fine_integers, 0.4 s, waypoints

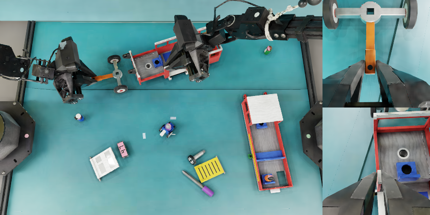R 188 -4 89, -18 74 -65, 96 27 4, 4. L 173 212 42, 17 -67 -72, -97 -25 0, 12. Camera -149 8 809, 29 1 -96, 0 -100 -1
18834,-415,8855,-14172,-19141,-7011,402,17278,21153,4168,20168,-15696,8099,1153

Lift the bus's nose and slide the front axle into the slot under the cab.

18897,-393,9098,-14036,-19106,-7157,0,17556,19849,3848,20531,-15542,8157,0
